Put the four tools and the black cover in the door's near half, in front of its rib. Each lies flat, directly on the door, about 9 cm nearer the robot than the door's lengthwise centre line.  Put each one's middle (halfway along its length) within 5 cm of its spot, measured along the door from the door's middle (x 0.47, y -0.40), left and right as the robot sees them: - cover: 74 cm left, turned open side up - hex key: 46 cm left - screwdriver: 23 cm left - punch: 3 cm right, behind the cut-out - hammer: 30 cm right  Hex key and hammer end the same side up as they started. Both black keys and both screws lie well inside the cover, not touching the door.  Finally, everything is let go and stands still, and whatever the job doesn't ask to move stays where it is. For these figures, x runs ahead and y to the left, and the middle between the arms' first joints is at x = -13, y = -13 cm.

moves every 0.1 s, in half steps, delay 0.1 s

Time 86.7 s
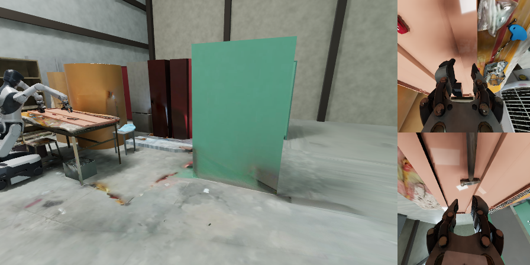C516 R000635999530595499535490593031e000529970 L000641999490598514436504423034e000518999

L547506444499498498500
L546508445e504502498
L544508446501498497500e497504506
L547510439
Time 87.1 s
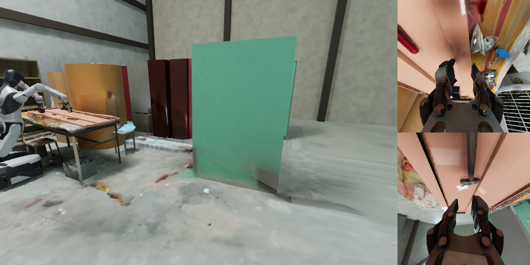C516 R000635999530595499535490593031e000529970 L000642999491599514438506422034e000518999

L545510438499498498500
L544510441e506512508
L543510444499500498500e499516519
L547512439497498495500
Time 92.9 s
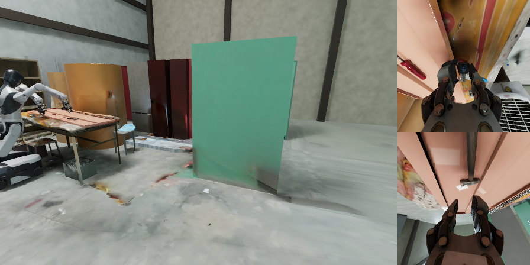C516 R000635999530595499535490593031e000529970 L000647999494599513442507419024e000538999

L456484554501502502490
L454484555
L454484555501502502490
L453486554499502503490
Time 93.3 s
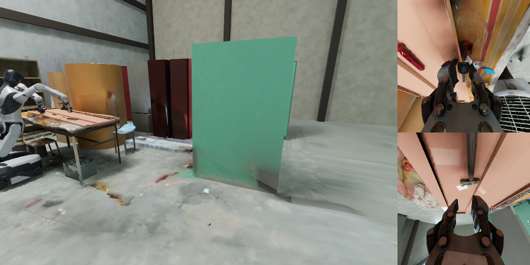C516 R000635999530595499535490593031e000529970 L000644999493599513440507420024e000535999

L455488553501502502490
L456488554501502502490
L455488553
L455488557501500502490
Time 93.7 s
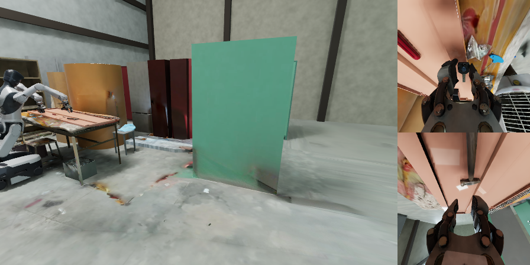C516 R000635999530595499535490593031e000529970 L000642999492599513438505422024e000533999

L454490560501502502490
L455490557
L455490557501500502490
L455490557
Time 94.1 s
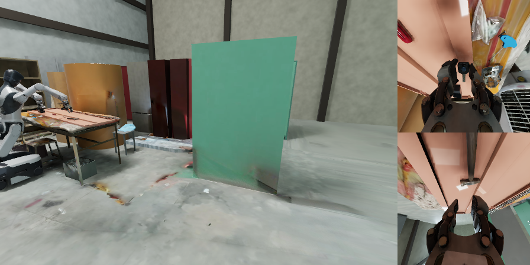C516 R000635999530595499535490593031e000529970 L000640999491599513436504423024e000533999

L455490557501500502490
L455490557501502502490
L455490557
L454492555501500502490
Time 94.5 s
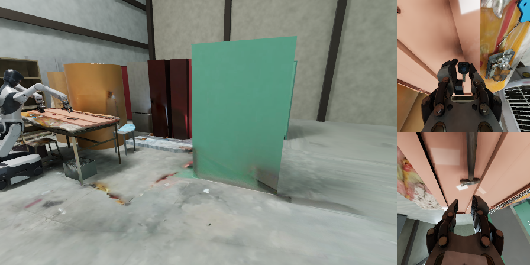C516 R000635999530595499535490593031e000529970 L000638999490599514434504425024e000534999

L454492555e483498498
L454494555501500502490e487496498
L451490557502502504490
L453490556
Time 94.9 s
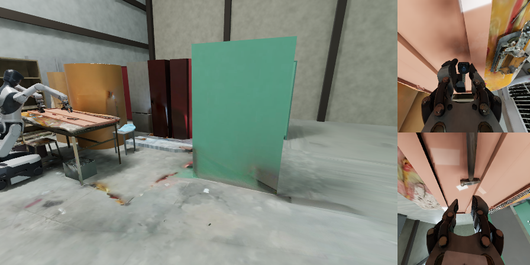C516 R000635999530595499535490593031e000529970 L000637999488598514433503426024e000535999

L454494555501500502490
L456496554e510488497
L456496554501502502490e528476492
L448490561503502505490
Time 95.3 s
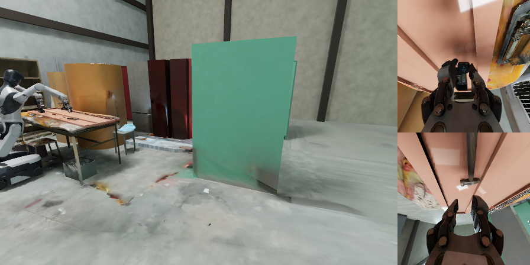C516 R000635999530595499535490593031e000529970 L000636999488598513432502427024e000535999

L448490561502502504490
L451494557
L450500555500500504490
L452502554500502504490e526512507
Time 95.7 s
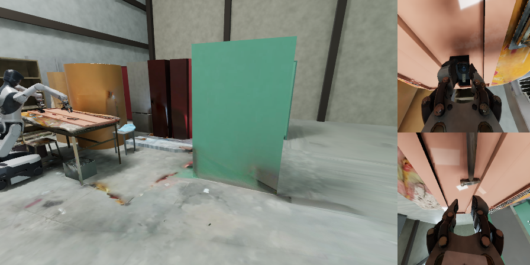C516 R000635999530595499535490593031e000529970 L000635999487598514430501429024e000535999

L452500554
L448500556503502505490
L450502555
L453508554e537534510
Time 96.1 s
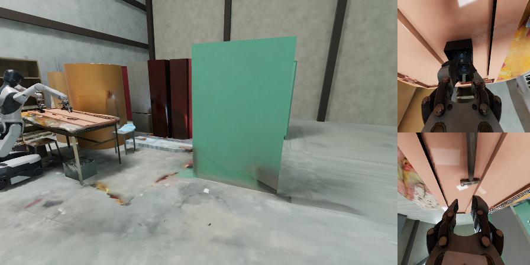C516 R000635999530595499535490593031e000529970 L000635999486598515428500430024e000539999

L456512550502502504490e542540512
L466508534502502508490
L483520515
L495532507
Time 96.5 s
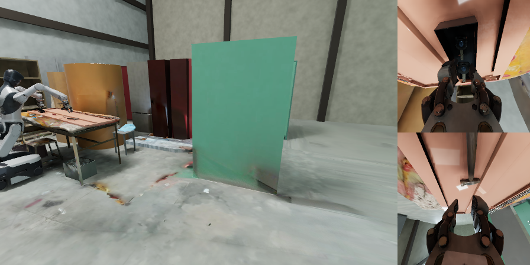C516 R000635999530595499535490593031e000529970 L000638999484598515428499431024e000545999

L497534504
L500526504
L502514504e521512501
L502512504e522508500
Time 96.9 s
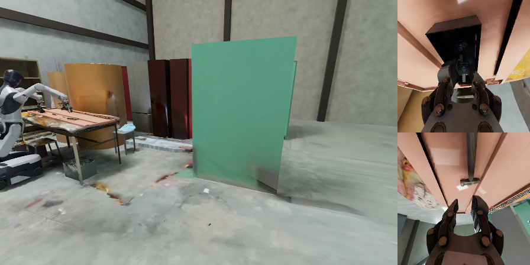C516 R000635999530595499535490593031e000529970 L000644999484598515428499431024e000550999

L496510505
L496512502
L501510502
L503508501
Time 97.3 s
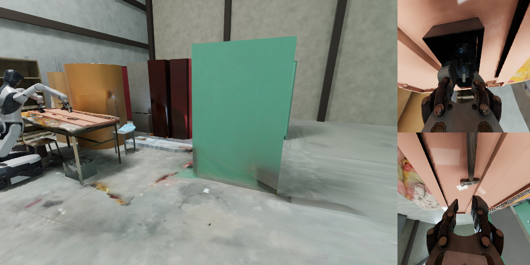C516 R000635999530595499535490593031e000529970 L000646999484598515428498431024e000552999

L503510501
L504510503
L504506503e515506499
L504500503e515500499
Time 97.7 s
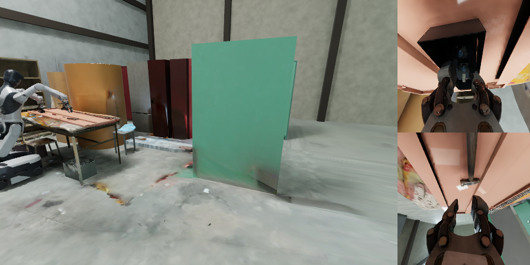C516 R000635999530595499535490593031e000529970 L000648999484598515428499431024e000553999

L499496503
hold
hold
hold
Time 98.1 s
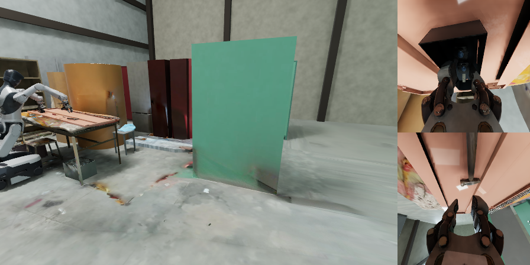C516 R000635999530595499535490593031e000529970 L000649999484598515428498431024e000553999

hold
L501498502500500500514
L501498502500500500506
hold
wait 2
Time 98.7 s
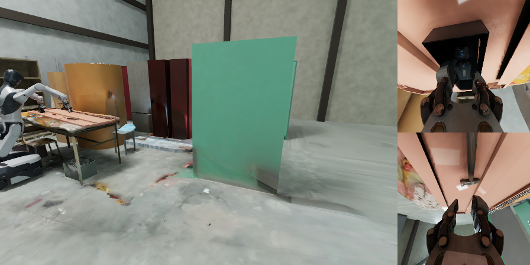C516 R000635999530595499535490593031e000529970 L000648999484598515428499431030e000553999

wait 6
L498472501
L498444501
L509430495503494496487
L517434485503490496487
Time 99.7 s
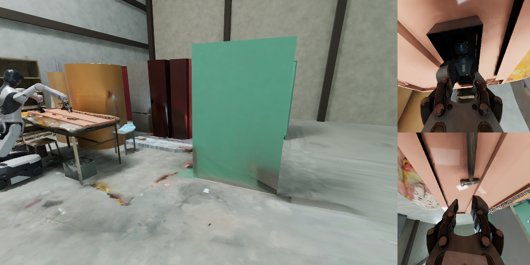C516 R000635999530595499535490593031e000529970 L000642999484598515428498430027e000549999

L533458469503482494492
L546478458504474491500e519440476
L554492447503472489500e529446474
L545492452505472493500
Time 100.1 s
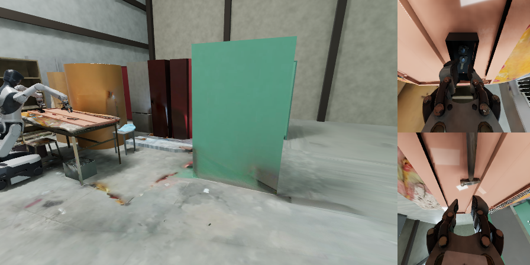C516 R000635999530595499535490593031e000529970 L000635999486598515440504420017e000537999

L546494449504472491500
L549496447503472492500
L552496448503472492500
L550496449503472494500
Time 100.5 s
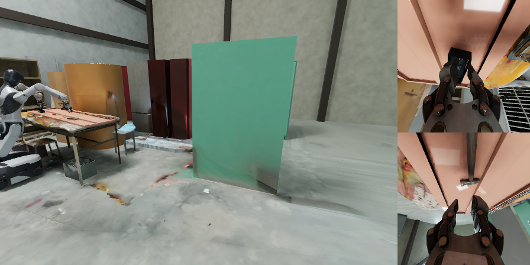C516 R000635999530595499535490593031e000529970 L000635999489598515459510409017e000528999

L546498449502470495500
L546498449501472493500
L544500450501472493500
L546500449501472493500
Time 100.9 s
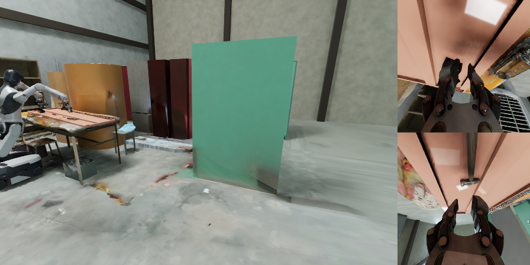C516 R000635999530595499535490593031e000529970 L000635999491599514481513403017e000523999

L549502447499472494500
L549502447499472494500
L548504450498472492500
L547504448498472492500
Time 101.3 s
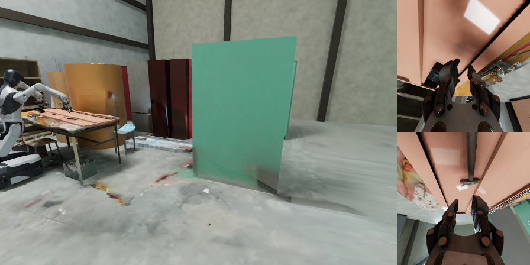C516 R000635999530595499535490593031e000529970 L000635999494599513503513401017e000520999

L547504448498472492500
L548504446496472493500
L549504447496472493500e502492490
L549506447496472493500e499492494
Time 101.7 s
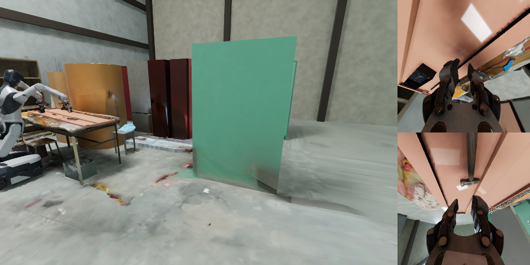C516 R000635999530595499535490593031e000529970 L000636999497599510525511404017e000518999

L550506445495472491500
L548506446495472491500
L548506446495472491500
L548506446495472491500
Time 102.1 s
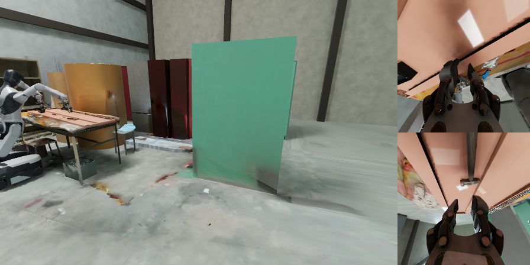C516 R000635999530595499535490593031e000529970 L000638999501600508546506412017e000517999

L548504446496472493500
L548504446496472493500e496500502
L551506446495472491500e494502505
L552508444493472490500
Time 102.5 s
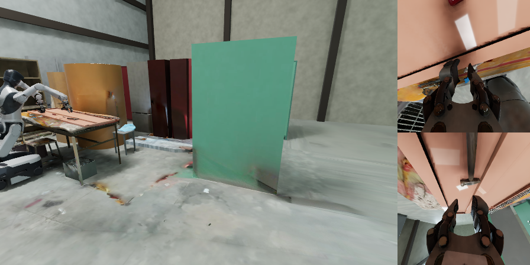C516 R000635999530595499535490593031e000529970 L000639999505600507565502424017e000517999

L549510443495472494500
L547510444497472495500
L546510442497474495500e505510506
L546512442497474495500e504514512
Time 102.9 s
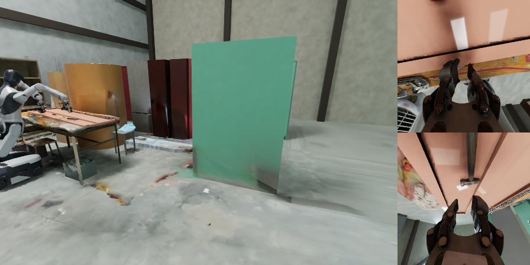C516 R000635999530595499535490593031e000529970 L000640999509599507580497440017e000518999

L550512440495472494500
L548512441495472496500
L548512446498472496500
L549512447498472496500e518528509
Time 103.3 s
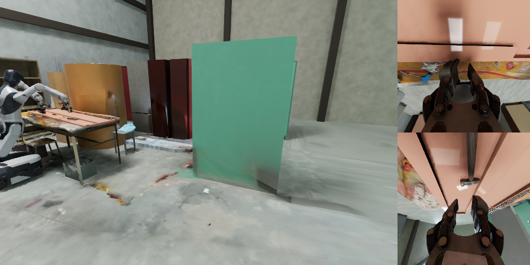C516 R000635999530595499535490593031e000529970 L000643999511599507591494458017e000521999

L548514446497472499500e518534513
L551514442496472497500
L552516444499472498500
L548516446498472501500
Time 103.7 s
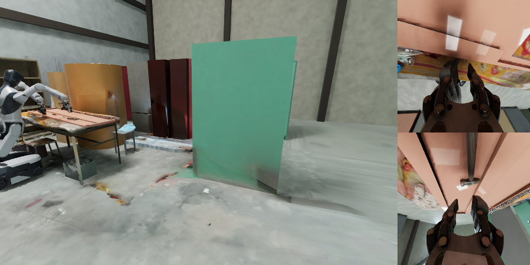C516 R000635999530595499535490593031e000529970 L000646999510599510598492479017e000527999

L544514450498476501500e531538495
L537512458500480500500e523536501
L532510461497482499500
L517506476498492501500
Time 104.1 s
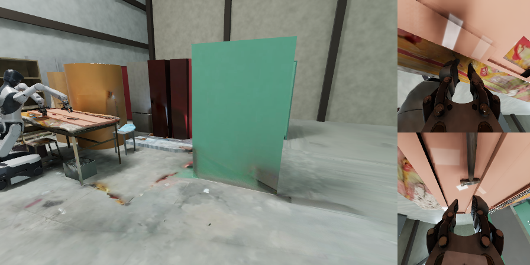C516 R000635999530595499535490593031e000529970 L000648999508599512600493497017e000533999

L514504484498494501500
L514504484498490501500e504526512
L513504482500490500500e501530515
L512504480497492499500
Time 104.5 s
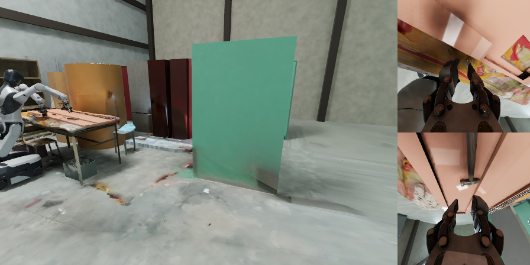C516 R000635999530595499535490593031e000529970 L000649999506599513600493503017e000536999

L510502486497494499500
L510502488
L508502489498496501500e499522512
L508502489498494501500e498528517
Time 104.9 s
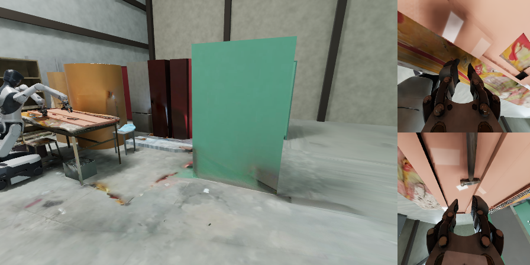C516 R000635999530595499535490593031e000529970 L000650999506599512600493507017e000539999

L510502486497494499500
L506500490
L502500495
Le496510509
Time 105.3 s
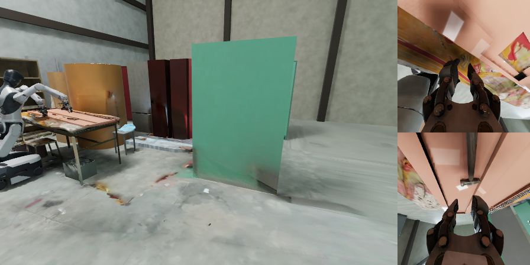C516 R000635999530595499535490593031e000529970 L000650999506599512599493510017e000542999

Le496510509
L500500496
hold
hold
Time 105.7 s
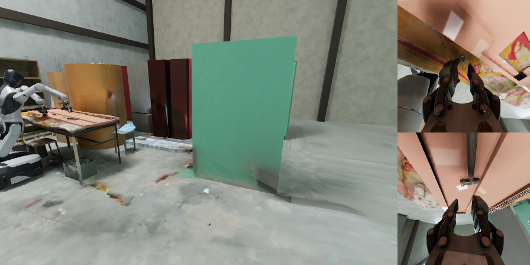C516 R000635999530595499535490593031e000529970 L000650999506599512599493510017e000544999

hold
L500514500497502499500
L499530503497506499500
L497538504497506499500
L497540504496506497500
L497536504e498532513
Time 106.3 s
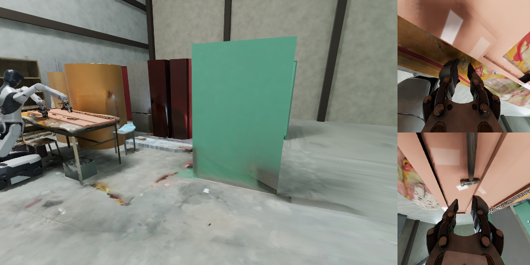C516 R000635999530595499535490593031e000529970 L000656999507599510600492505017e000547999

L498532505
L501522502
L501514502
L502506499500500500484
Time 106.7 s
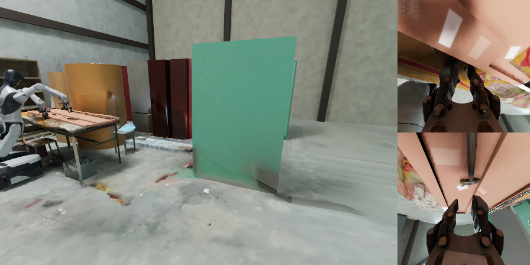C516 R000635999530595499535490593031e000529970 L000661999508599510600492505017e000552999

L500502500500500500484
L500502500500500500494
hold
hold
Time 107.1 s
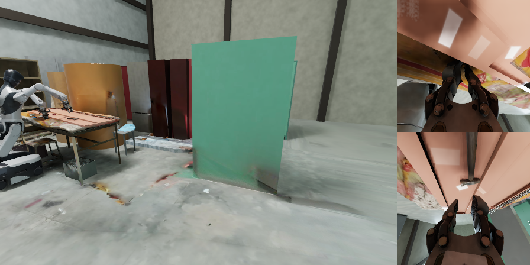C516 R000635999530595499535490593031e000529970 L000662999508599509600492505004e000552999

hold
L498480501
L497456499
L499442498
L500440500
L500464500
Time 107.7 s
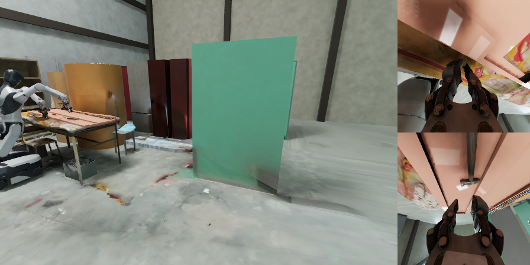C516 R000635999530595499535490593031e000529970 L000654999508599509600492505004e000547999

L500486500
L498498496
hold
hold
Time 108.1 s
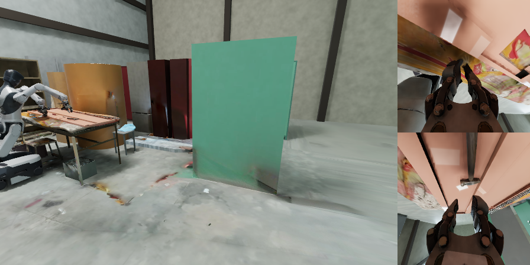C516 R000635999530595499535490593031e000529970 L000651999508599510600492505004e000545999

hold
L479490520500512500497
L459484539501522502497
L451480553499524503497
L451480548498526501497
L451480548498526501497e460452510
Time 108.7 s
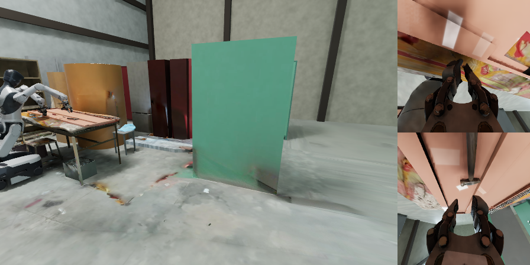C516 R000635999530595499535490593031e000529970 L000648999508599508599493489004e000541999

L452482546498526501497e469440493
L448480556504526503497
L446482557504524503497
L448482552502524504497e469458493
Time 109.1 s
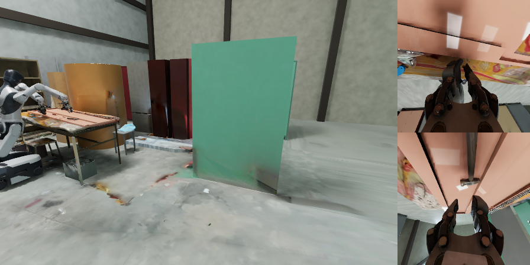C516 R000635999530595499535490593031e000529970 L000645999509599506595493469004e000533999

L449484549500524504497e476458488
L447484555503526505497
L447486555503526505497
L446486553503524505497
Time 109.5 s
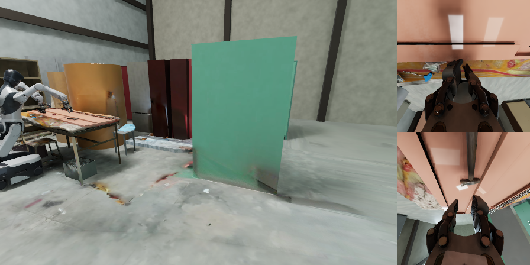C516 R000635999530595499535490593031e000529970 L000642999508600504587495451004e000526999

L446488553501524506497
L446488553502524508497
L447488555504524507497
L449488554504524507497
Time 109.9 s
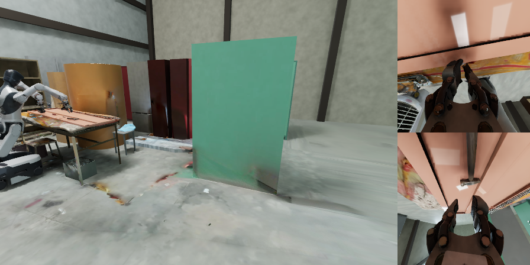C516 R000635999530595499535490593031e000529970 L000640999504600504576499435004e000523999

L447490555505524509497
L448492556505524509497
L448492556505524509497
L447492555505524509497
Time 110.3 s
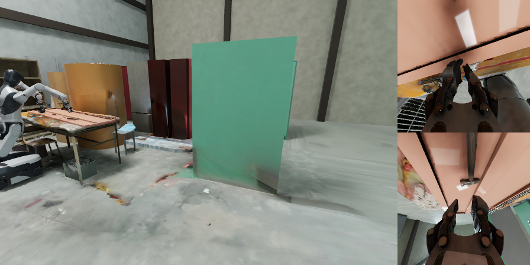C516 R000635999530595499535490593031e000529970 L000638999500600506562505422004e000521999

L449492554505524509497
L449492554505524509497
L447490555505524509497
L447490555505524509497
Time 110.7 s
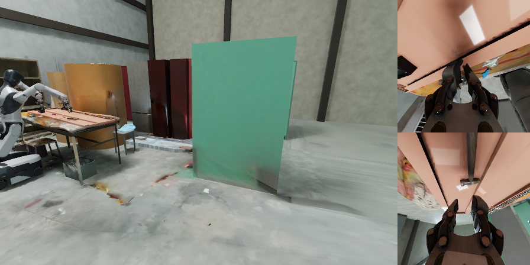C516 R000635999530595499535490593031e000529970 L000637999495599509545510411004e000521999

L447492555505524509497
L447492555505524509497
L449492554505524509497
L449492554505524509497
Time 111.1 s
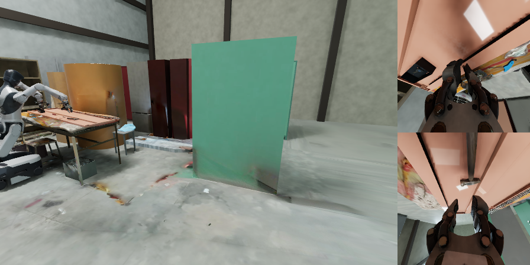C516 R000635999530595499535490593031e000529970 L000635999491599513526515405004e000521999

L449494554505526509497
L446496553503526510497e475510513
L445496551503524510497e473512514
L450498551504524507497
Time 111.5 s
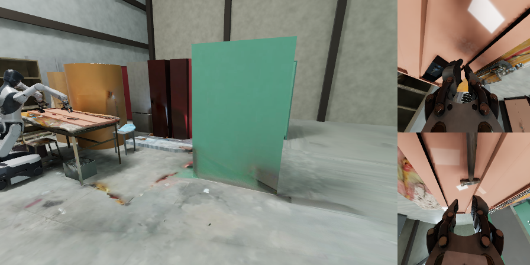C516 R000635999530595499535490593031e000529970 L000634999487598518506519402004e000522999

L450498551504524507497
L447500550502524508497
L445500551502524508497
L445502551502524508497
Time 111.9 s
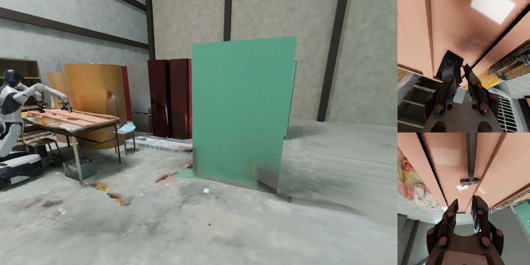C516 R000635999530595499535490593031e000529970 L000633999486596522486520403004e000524999

L447502550502524508497
L447504550502524508497
L447504550499526507497
L447506550499526507497
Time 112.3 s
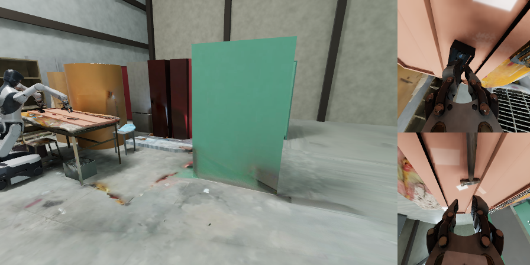C516 R000635999530595499535490593031e000529970 L000633999485595526466520408004e000528999

L445506551501524506497
L446508548498524505497
L444508549498524505497
L445510551499524507497
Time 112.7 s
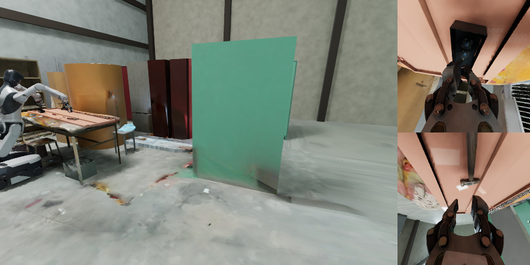C516 R000635999530595499535490593031e000529970 L000634999487595528447517417004e000534999

L445510551499524507497e510538515
L446514548499524507497e513544516
L445516547500522509497
L465514527501514506497
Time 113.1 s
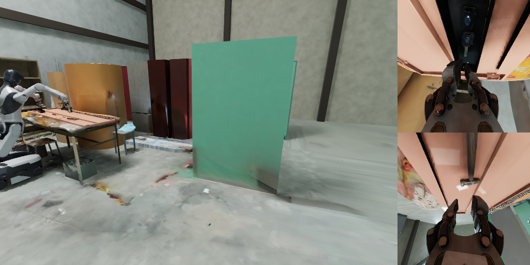C516 R000635999530595499535490593031e000529970 L000636999489595530432515428004e000542999

L481526512500506504497
L492534506
L493538504
L496530502500502500497
